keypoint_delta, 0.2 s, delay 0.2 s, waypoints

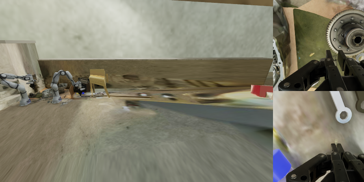R -1367 1215 2840, -2 100 -6, -39 -6 -92, 5. L -2390 1015 2754, 0 100 0, -98 0 -19, 17. Camera 1229, 0 36 93, 100 0 0

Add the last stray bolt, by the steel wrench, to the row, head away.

R470410499498500497502500507 L500501500495499499504499500
